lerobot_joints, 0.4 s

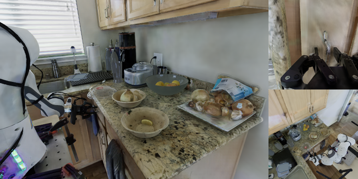R joints 107 85 -36 -93 -57 136 68, 379 468 -120, 96 -12 -26, -26 0 -97, 44. Camera 121 -493 402, 50 78 -36, 83 -55 -4
{"j1.pos": 107.0, "j2.pos": 85.2, "j3.pos": -35.8, "j4.pos": -93.2, "j5.pos": -57.3, "j6.pos": 135.8, "j7.pos": 67.5, "grip.pos": 50}

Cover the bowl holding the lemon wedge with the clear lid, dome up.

{"j1.pos": 113.6, "j2.pos": 79.8, "j3.pos": -32.6, "j4.pos": -96.1, "j5.pos": -52.3, "j6.pos": 126.2, "j7.pos": 65.3, "grip.pos": 50}
